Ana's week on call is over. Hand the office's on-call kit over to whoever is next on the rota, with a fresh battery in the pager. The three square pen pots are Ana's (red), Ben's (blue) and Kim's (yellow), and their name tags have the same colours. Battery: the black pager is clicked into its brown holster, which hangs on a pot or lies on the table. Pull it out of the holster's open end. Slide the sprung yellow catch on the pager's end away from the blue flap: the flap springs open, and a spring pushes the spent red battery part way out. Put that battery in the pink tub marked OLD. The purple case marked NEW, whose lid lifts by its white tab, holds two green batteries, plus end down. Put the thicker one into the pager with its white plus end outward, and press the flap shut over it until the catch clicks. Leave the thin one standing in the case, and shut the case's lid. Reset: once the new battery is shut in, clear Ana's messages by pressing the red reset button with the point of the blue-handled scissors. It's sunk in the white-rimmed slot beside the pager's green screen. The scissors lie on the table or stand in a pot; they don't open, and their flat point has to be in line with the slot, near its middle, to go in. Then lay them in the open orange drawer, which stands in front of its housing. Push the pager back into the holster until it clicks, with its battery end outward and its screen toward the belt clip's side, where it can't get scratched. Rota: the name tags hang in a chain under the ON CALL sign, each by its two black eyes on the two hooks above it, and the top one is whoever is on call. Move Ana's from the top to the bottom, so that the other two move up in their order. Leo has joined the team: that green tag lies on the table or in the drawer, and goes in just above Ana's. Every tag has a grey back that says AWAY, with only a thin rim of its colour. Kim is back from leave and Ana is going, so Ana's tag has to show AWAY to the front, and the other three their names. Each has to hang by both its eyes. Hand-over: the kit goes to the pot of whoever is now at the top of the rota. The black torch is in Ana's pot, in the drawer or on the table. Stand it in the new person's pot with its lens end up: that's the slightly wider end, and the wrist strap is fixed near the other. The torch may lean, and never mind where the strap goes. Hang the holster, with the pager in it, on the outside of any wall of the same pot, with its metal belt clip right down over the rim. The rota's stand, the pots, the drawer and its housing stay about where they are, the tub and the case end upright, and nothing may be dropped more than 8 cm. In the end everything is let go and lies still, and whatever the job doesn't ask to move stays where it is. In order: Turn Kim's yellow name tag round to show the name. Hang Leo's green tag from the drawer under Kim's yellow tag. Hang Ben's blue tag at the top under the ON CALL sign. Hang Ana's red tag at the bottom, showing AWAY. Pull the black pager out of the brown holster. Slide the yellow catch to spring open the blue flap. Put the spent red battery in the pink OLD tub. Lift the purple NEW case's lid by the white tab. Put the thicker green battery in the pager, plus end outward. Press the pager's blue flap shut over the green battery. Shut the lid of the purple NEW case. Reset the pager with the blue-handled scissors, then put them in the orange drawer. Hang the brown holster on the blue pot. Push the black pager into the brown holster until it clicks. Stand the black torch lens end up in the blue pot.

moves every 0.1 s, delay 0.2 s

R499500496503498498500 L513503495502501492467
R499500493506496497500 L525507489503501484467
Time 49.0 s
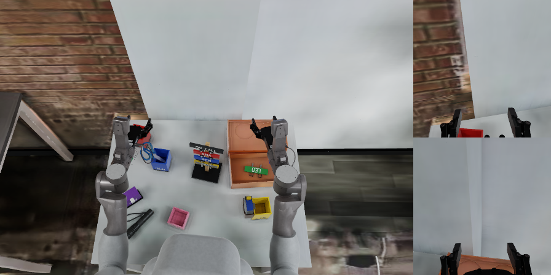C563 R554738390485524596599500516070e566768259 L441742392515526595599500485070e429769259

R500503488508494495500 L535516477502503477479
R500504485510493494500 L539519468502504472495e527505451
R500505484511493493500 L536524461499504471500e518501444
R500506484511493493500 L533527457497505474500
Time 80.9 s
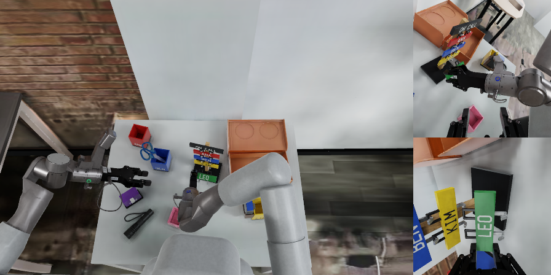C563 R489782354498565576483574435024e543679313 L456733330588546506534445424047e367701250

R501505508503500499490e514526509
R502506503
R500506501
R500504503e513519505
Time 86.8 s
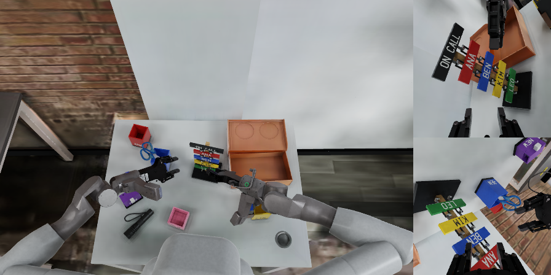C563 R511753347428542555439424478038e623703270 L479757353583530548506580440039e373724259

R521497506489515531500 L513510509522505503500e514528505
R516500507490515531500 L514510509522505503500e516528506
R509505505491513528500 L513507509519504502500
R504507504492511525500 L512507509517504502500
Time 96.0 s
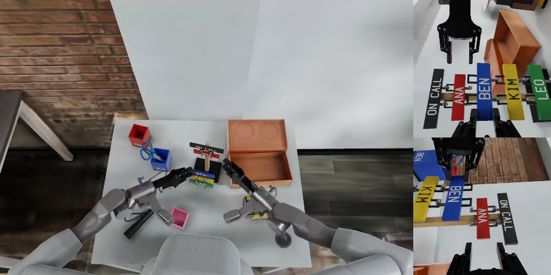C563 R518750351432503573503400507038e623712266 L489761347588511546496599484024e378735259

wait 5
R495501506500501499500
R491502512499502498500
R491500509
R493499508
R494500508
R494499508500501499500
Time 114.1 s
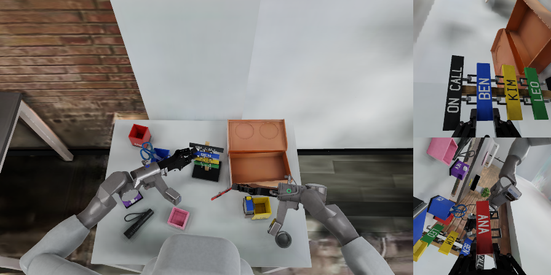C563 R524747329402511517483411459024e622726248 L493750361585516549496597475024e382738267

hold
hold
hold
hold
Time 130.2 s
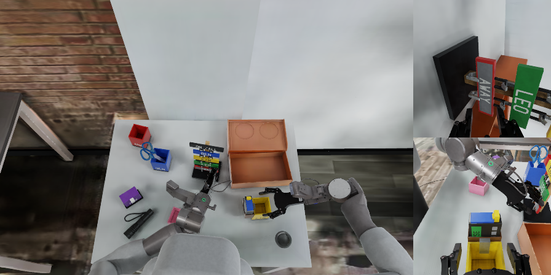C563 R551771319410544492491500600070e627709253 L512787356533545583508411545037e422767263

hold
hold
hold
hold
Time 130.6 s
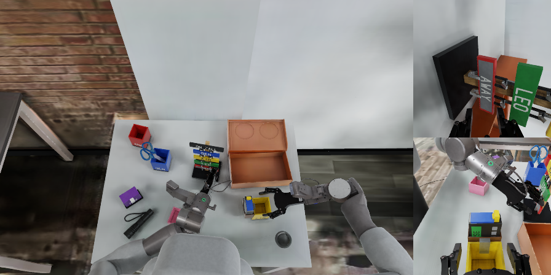C563 R551771319410544492491500600070e627709253 L512786356533545583508411545037e422767263

hold
hold
hold
hold
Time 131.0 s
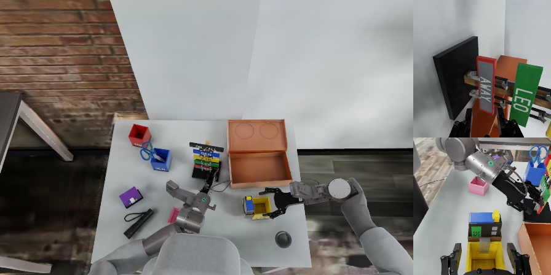C563 R551771319410544492491500600070e627709253 L512786356533545583508411545037e422767263

hold
hold
hold
hold
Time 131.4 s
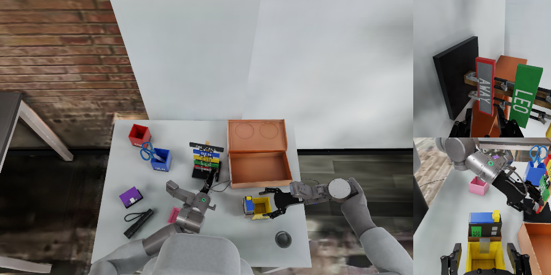C563 R551771319410544492491500600070e627709253 L512787356533545583508411545037e422767263

hold
hold
hold
hold
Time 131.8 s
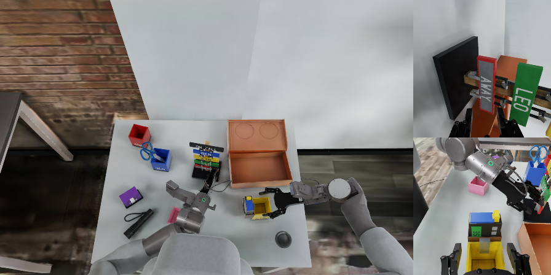C563 R551771319410544492491500600070e627709253 L512787356533545583508411545037e422767263

hold
hold
hold
hold
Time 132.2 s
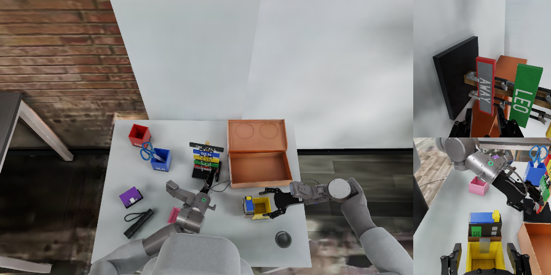C563 R551771319410544492491500600070e627709253 L512787356533545583508411545037e422767263

hold
hold
hold
hold
hold
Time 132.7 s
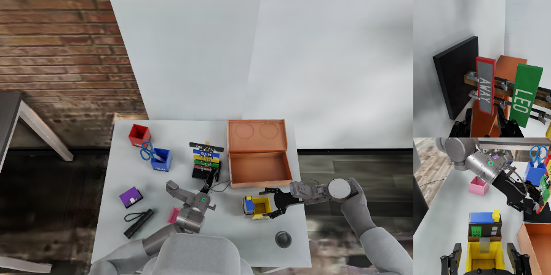C563 R551771319410544492491500600070e627709253 L512786356533545583508411545037e421767262

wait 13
R498500500 L498497495
R497499500500500502500 L496494490
R494499500499500504500 L495491483502503502500
R493501500499500504500 L495489478505507504500
R493501500499500504500 L500490477511516509500
R493500500499500505500 L504491479517524513500
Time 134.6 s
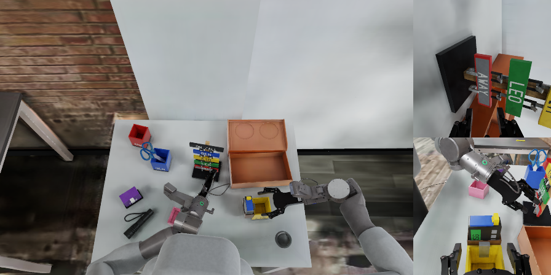C563 R549770319408539492491500600070e626710254 L510782349537541583516409538037e414764261

R493501500499500505500 L504494481520526516500
R493502500499500504500 L503494482522525516500
R493501499500500504500 L505495481522525516500e469479501
R494501499500499504500 L505497481523524516500e473479502
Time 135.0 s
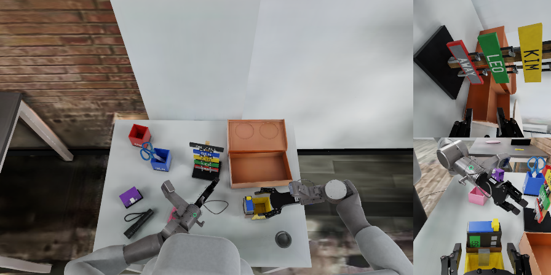C563 R546770319406533491491500600070e626713256 L513779341559528575543410499037e400757262

R494502500499500504500 L505498482523523515500
R494502500499500504500 L505500482523523516500
R494502499499500504500 L507501483524523515500
R494502499499500504500 L509501484524523515500
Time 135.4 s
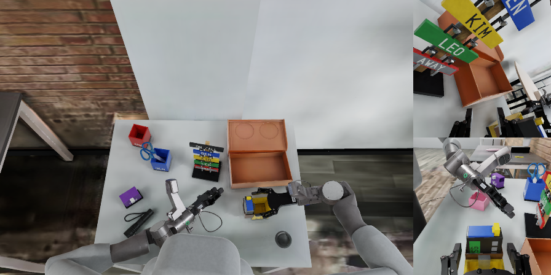C563 R544771319404528491491500600070e625715257 L515777333576520562553425459037e392750264

R494503499499500504500 L511504485524523515500
R494503499499500503500 L513503485524523514500
R494502499500500503500e498501507 L516505485523523515500e503494517
R494502500500500504500e498501507 L519505486523524515500e508496520
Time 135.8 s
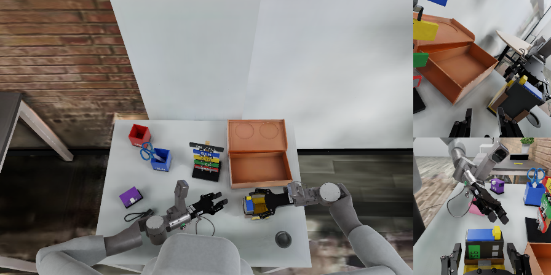C563 R541772319403522490490501600070e624717258 L521778324591520536541463417037e389744271

R495501501500500503500 L523504489520522513500
R495501500500499503500 L525505491518521512500
R497501500 L521503493512515509500
R498501500499500502500 L514501498508510506500
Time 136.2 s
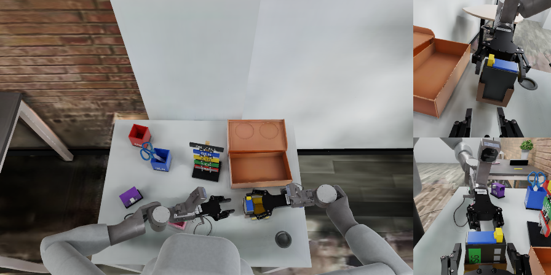C563 R539772319402518490490501599070e623718260 L529781318595529515518491402037e392743278

L507501499504505503500
L503500502
hold
hold
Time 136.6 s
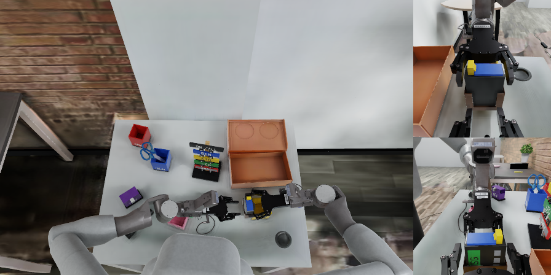C563 R539772319402516490490501599070e623719261 L533781318594533509510499400037e395742284

hold
R500500500500500500460 L500501501500500500533
R500500500500500500460 L500501501500500500533
R500500500500500500460 L500500500500500500521
R500500500500500500460 L501499499500500500505
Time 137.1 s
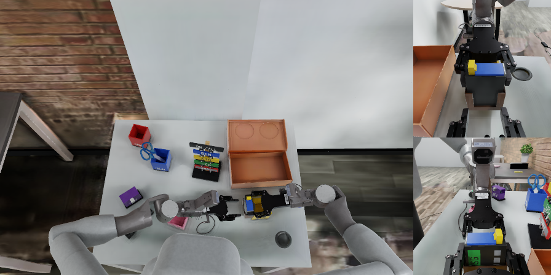C563 R539772319402516490490501599056e623719261 L533781318594533509510499401065e395742284

R500500500500500500460
R500500500500500500460
hold
hold
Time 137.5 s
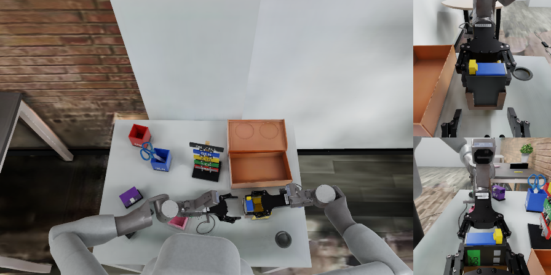C563 R539772319402516490490501599056e623719261 L533781318594533509510499400069e397743284

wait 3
L506501500501501500500
L512502500502501501500
L514503501
L512504502
L509504502
L505503502
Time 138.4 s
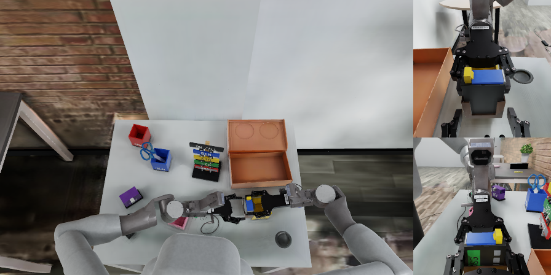C563 R539772319402516490490501599056e623719261 L538782318594533509509500400069e399744286

L505503502
L505504502
L506504501
L506504501
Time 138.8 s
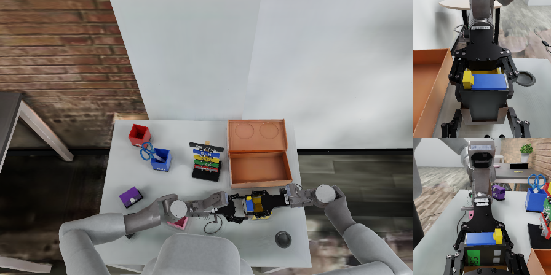C563 R539772319402516490490501599056e623719261 L541783318594533509509501400069e402745287

L506504501
L503503501
L500502501
L499502501
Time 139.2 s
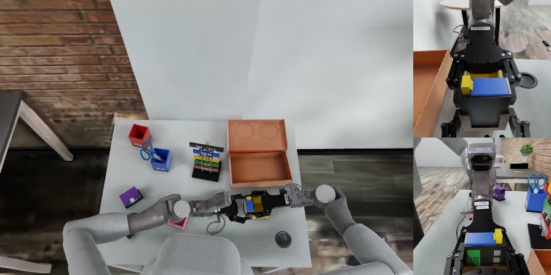C563 R539772319402516490490501599056e623719261 L543783318594533509509501400069e404746288

hold
hold
L499501500500500500460
L500501500500500500460
L500501500500500500460
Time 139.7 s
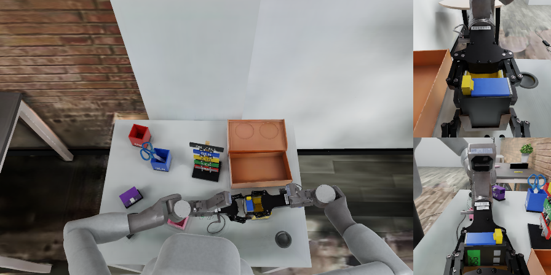C563 R539772319402516490490501599056e623719261 L543784318594534509509501400063e404746288

L500501500500500500460
L500501500500500500460
hold
hold
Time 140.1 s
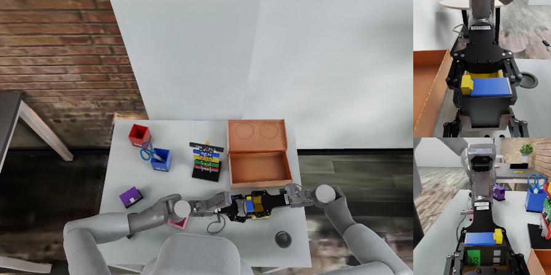C563 R539772319402516490490502599056e623718260 L543784318594533509509501400063e404746288

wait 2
R500497500
R499494500
R499488500
R499484500
R499480500
R498478501
R498477501
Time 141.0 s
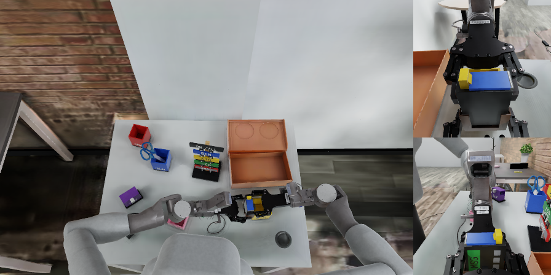C563 R539767319402516490490502599056e624716259 L543784318594533509509501400063e404746288

R499477501
R499477500
R499478500
R500486501
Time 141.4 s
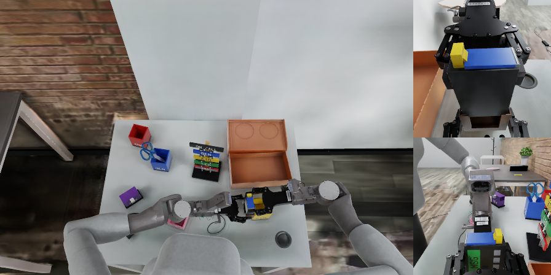C563 R538760319402516490490502599056e625713257 L543784318594533509509501400063e404746288

R500494501
R500497501
R501498501
R501498501
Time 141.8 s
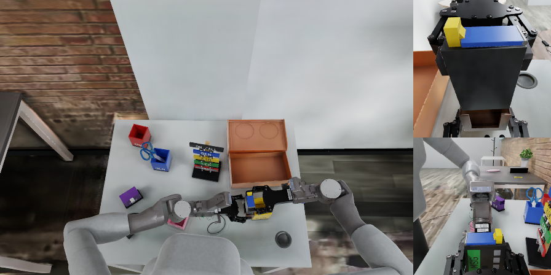C563 R538757318402516490490501599056e626712257 L543784318594533509509501400063e404746288

R501498501
R501498501
R500498501
R500498501
R500498501
R500498502
R500498502
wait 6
L499500500500500500514
L499500500500500500507
L500500500500500500506
L504495497
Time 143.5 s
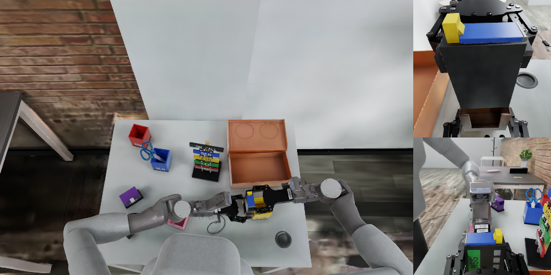C563 R538756319402516490490501599056e626712256 L542785319593535509510501400068e404746288

L504495497
L504494497
L504494496
L504494496
L504494496
R500498500 L496491495
R500496500 L488488494
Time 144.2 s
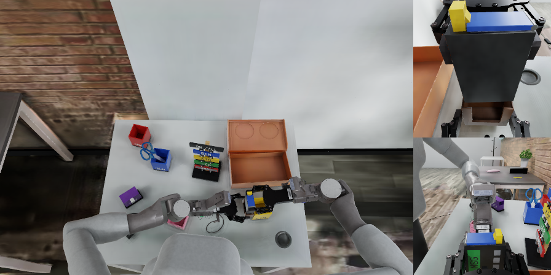C563 R538756319402516490490501599056e626711256 L541785320593535510510501401069e402745287

R497491500502500492490 L476483495496500497500
R494488500503500485490 L469479495492499496500
R486489504507500478490 L462477499482494494500
R479496509510500473490 L460476501472491492500
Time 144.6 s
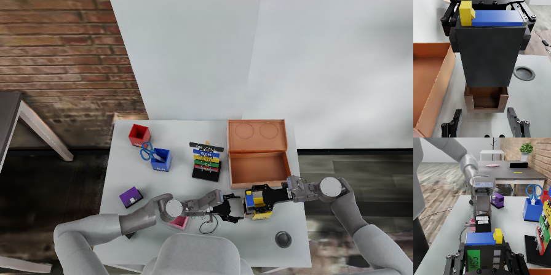C563 R536754319406532491491501600056e626709256 L529781319594534509513489401069e393741282

R473499512512499473490 L458478505470489492500
R470503514513499473490 L458478507471487493500e473484470
R468507514514497473490 L460480507471487493500e477484471
R467509515514496474490 L463480508470487493500
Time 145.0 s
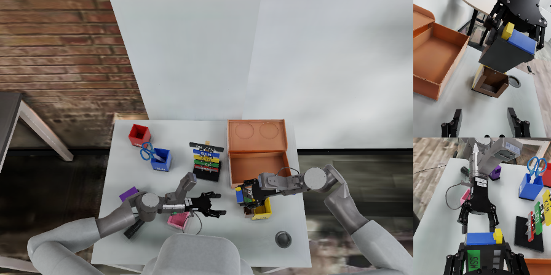C563 R527758325428569500491490599056e624709263 L511774322595529512527446420069e382733272

R465513514513496475490 L469483511470488494500
R464517512513495474490 L475484512471488494500
R466519508512494476490 L486488511474490494500
R469520506511494478490 L494492510476492494500
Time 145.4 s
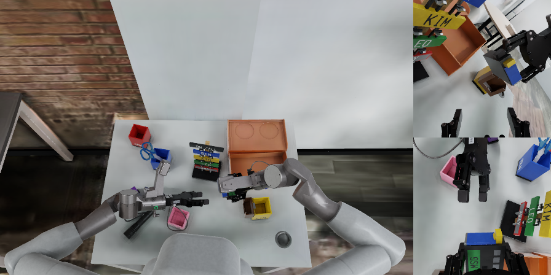C563 R518764332456589512483478596056e615713281 L499769326595528516532417454069e376728266

R479517503508495484490 L500494508482495495500
R485512501505496490490 L504494506489497497500
R495506501502499495490e489488512 L505494503496499498500
R498502500e496490505 L505494501
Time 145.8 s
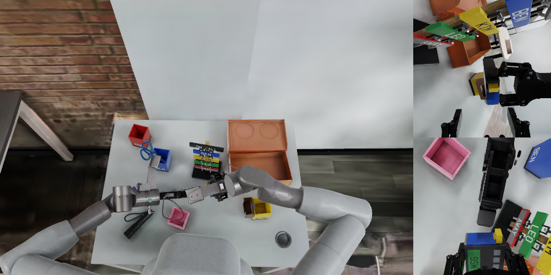C563 R509771334476595522472472592056e603711298 L497768329594528517531407483069e376727266

R501500503 L504494500
L505494500
L505494500
L505494499
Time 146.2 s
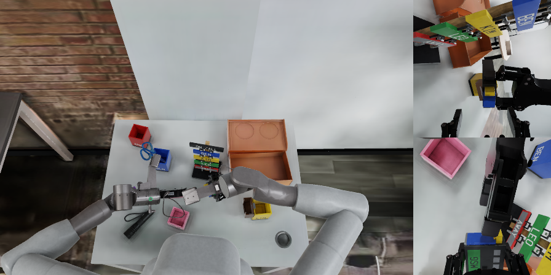C563 R508771334478595522471472592056e601709300 L497768329594528517531406483069e376727266

L504494499
L504494499
L504494499
L504494499
L504495499
L503496500
L503497500
L503498500
L502498500
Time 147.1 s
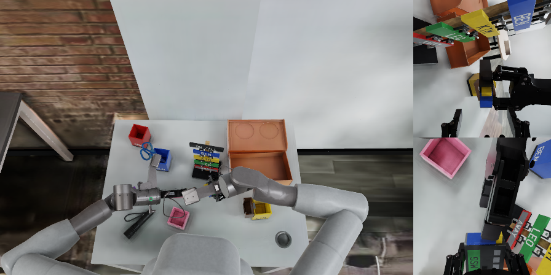C563 R508771334478595522471472592056e601709300 L498767329595527516530406483069e376727266

L502498501
L502498501
L502498500
L502498500
L501498501
L501498501
L502498500
L502499500
L501499500
L501499500
L502498500500500499460
L502499500500500499460
L501499500500500499460
L501499500500500500462
L501499500500500500474
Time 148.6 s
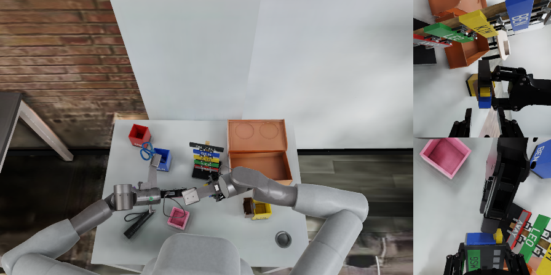C563 R508771334478595522471472592056e601709300 L498767329595527516530406482026e376727266

L502499500500500500490
L502498500
L502498499
L502498499
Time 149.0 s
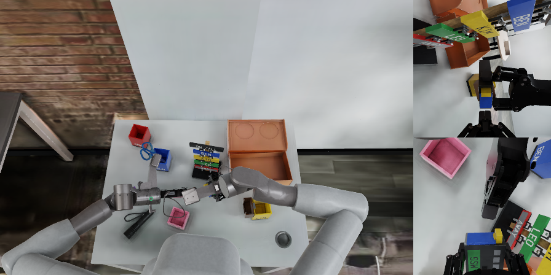C563 R508771334478595522471472592056e601709300 L497767329595528517530406483000e376728267

L502499500
hold
L502499500
L501499500
L510500502
L519502505
L518501505
L511501505
L504500507
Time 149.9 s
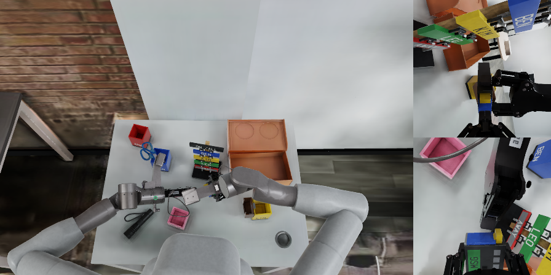C563 R508771334478595522471472592056e601709300 L503768330595527516530406483000e378730269

L500498509
L498497508
L498497507
L494496502
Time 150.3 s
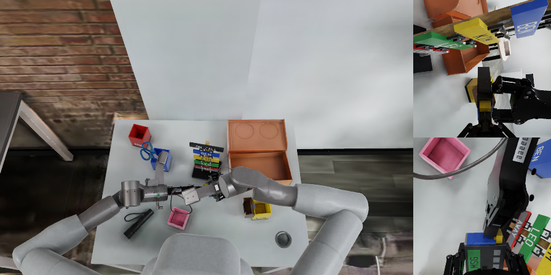C563 R508771335478595522471472592056e601709300 L503768333595528516530406483000e379731270

L492496497
L494497497
L496499495
L496499495
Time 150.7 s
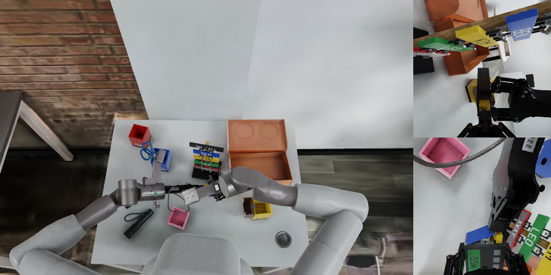C563 R508771335478595522471472592056e601709300 L501767333595528516530406483000e378730269

L495499495
L495499495
L495499494
L495499494
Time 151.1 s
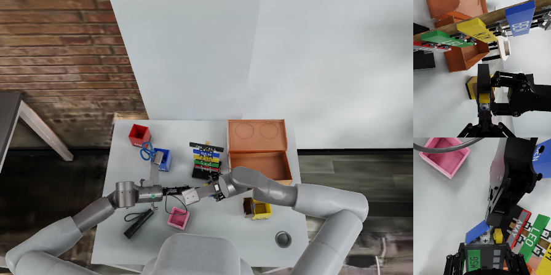C563 R508771334478595522471472592056e601709300 L498766331595527516530406483000e377728267

L497499497
hold
hold
hold
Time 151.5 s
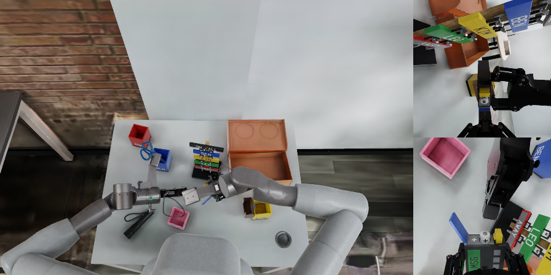C563 R508771334478595522471472592056e601709300 L497766330595528516530406483000e376727266

L500499499500500500524
L500499499500500500524
L500500500500500500518
hold
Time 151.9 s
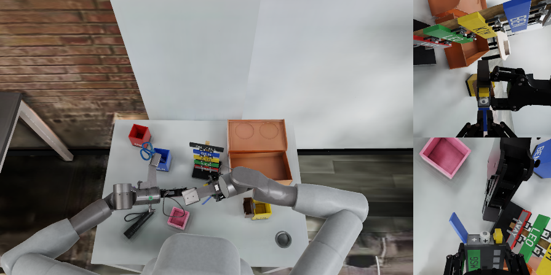C563 R508771334478595522471472592056e601709300 L497766329595527516530406482020e376727266

hold
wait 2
L506502500502494498500
L511503501504489497500
L510503494501493498500
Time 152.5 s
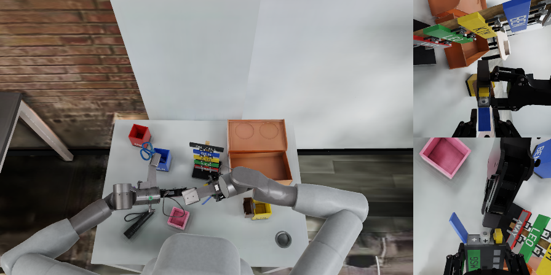C563 R508771334478595522471472592056e601709300 L498766331594526521530406482022e376727266

L509502495
L508502500500499500500
L508502501
L508502501
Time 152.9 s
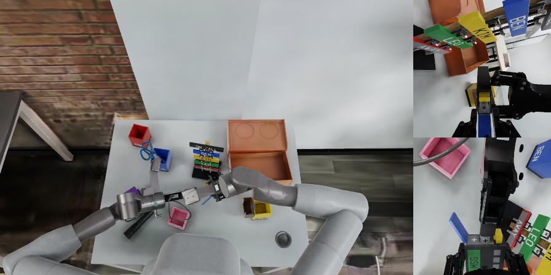C563 R508771334478595522471472592056e601709300 L501767330593524528530406482022e376729265

L508502502
L507501503
L504501503
L502500501
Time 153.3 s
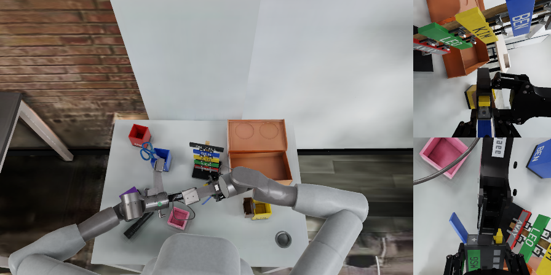C563 R508771334478595522471472592056e601709300 L504768331593524528530406483022e378731266

hold
hold
hold
L501499500501500499477
L501499500501500499477
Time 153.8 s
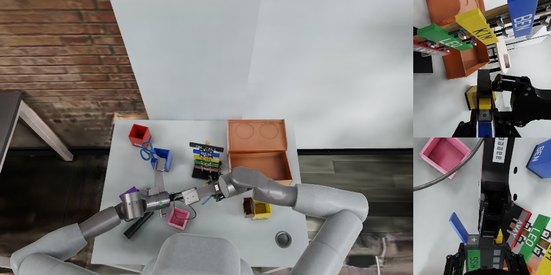C563 R508771334478595522471472592056e601709300 L504768331593525528530406483022e378732266

L500500500500500500487
L500500500499500500487
L500500500499500500487
hold
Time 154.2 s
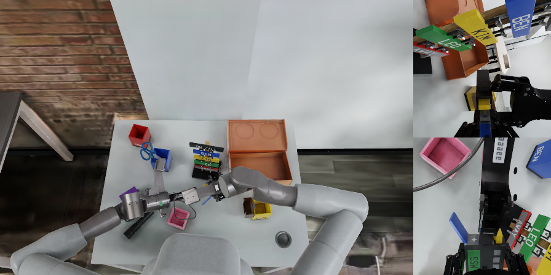C563 R508771334478595522471472592056e601709300 L504768331593524528530406482013e378732266

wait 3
L495499497
L490497495
L482496493
R501500500 L479495491
